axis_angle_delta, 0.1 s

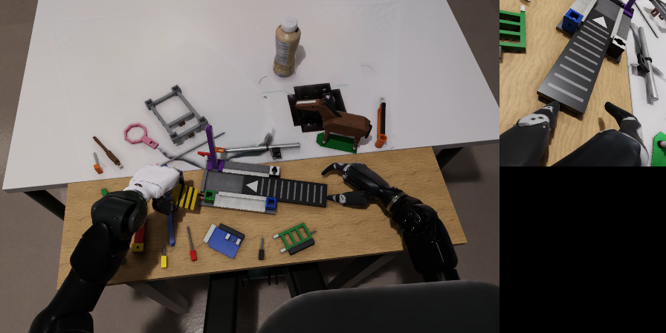R 473 -151 25, 12 77 -63, 93 13 34, 51, tips -1 82 174, -2 148 179, -14 100 120, -32 100 119, -50 102 118. L 453 201 70, -6 -25 -97, 98 -22 0, 51, tips -2 90 167, -6 154 175, 7 102 116, 26 106 115, 44 111 111. Camera 117 64 872, 44 -3 -90, -8 -100 0

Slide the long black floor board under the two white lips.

right position: 0.3 0.6 0.1; rotation: -0.85 0.21 -0.48 0.3; gripper: 5.0; ring: 0.0 0.0 0.0
left position: 0.0 0.0 0.0; rotation: -0.62 0.36 0.70 0.1; gripper: 0.3; thumb: 0.0 -0.1 0.0; index: 0.0 -0.1 0.0
